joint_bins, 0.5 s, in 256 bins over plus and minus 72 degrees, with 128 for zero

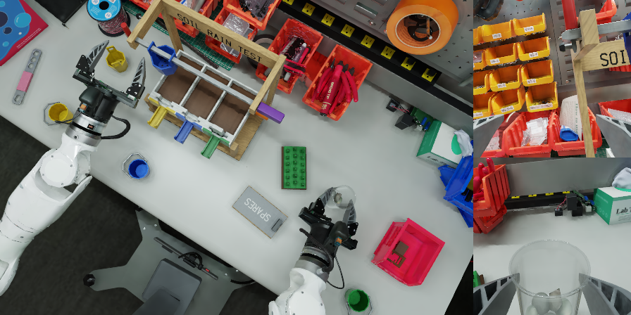R joints -16 -24 0 -99 98 0 -35, 645 -304 87, 93 -3 -38, -7 -99 -11, 53. L joints 67 -56 -73 -91 -27 5 14, 691 290 212, 98 0 18, 2 -99 -16, 81. Camera 488 -102 921, 16 8 -98, 47 -88 0

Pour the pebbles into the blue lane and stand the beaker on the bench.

135 119 141 108 159 123 105 125 128 128 128 128 128 128 128 255
